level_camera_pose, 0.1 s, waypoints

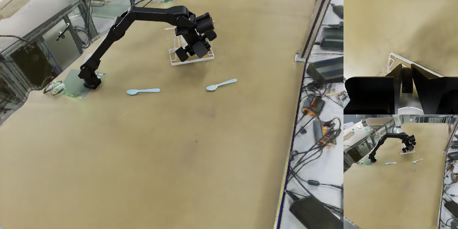R 64 653 936, 30 87 40, -85 43 -29, 13. Camera 766, -8 76 65, 99 10 0
R516663484530587540415543471013

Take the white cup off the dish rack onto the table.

R514653471540585535416549476001
